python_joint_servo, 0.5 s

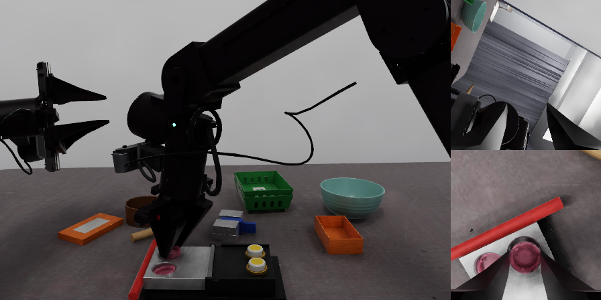R joints 49 122 97 -53 -2 -9, 293 44 43, 9 17 -98, 85 -52 -2, 29. L joints 3 110 55 81 81 -143, 394 156 226, 19 -98 7, 44 15 88, 38. Camera -224 4 307, 97 -7 -23, -7 -100 0
right.servo_j([0.857, 2.137, 1.695, -0.927, -0.035, -0.159])
right.gripper.move(0.029)
left.servo_j([0.046, 1.913, 0.957, 1.419, 1.420, -2.490])
left.gripper.move(0.038)

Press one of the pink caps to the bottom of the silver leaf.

right.servo_j([0.858, 2.133, 1.681, -0.900, -0.037, -0.167])
right.gripper.move(0.036)
left.gripper.move(0.039)
